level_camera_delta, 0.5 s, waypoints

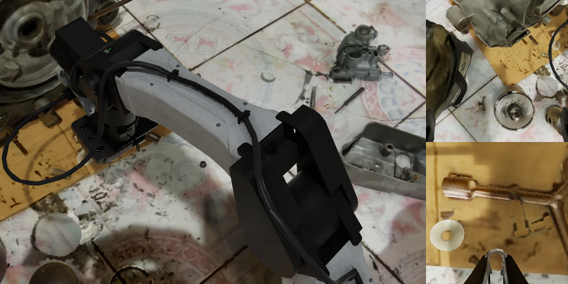R -102 689 400, -15 98 15, 77 2 64, 14. L -332 415 271, 2 90 44, 100 -3 2, 98. Camera 714, 6 85 52, 100 -7 0

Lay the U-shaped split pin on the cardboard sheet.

R490499504503500503496 L500500500500500500501
